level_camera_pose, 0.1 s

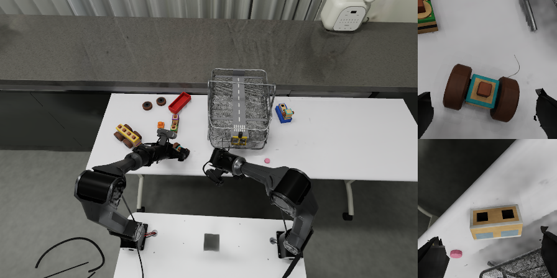R 97 865 402, 32 90 30, -66 -2 75, 85. L -149 867 481, 37 77 53, 91 -17 -38, 90. Camera 938, -1 85 53, 100 1 0
R524716350532590530434498575085 L463717370537577553591483462090

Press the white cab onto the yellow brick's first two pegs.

R524716355532587536429498570086 L463717371536576553592481465091
